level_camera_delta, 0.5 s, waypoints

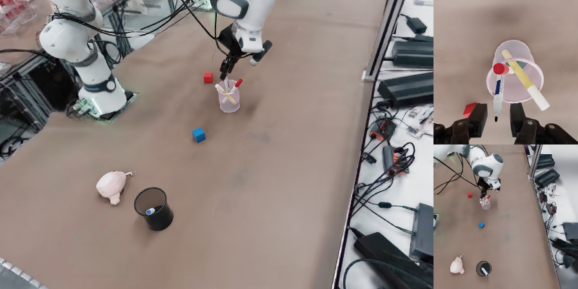R -33 614 910, -38 90 22, -50 1 -87, 30. Camera 751, -8 74 67, 99 11 0

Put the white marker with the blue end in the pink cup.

R508445480498503498499
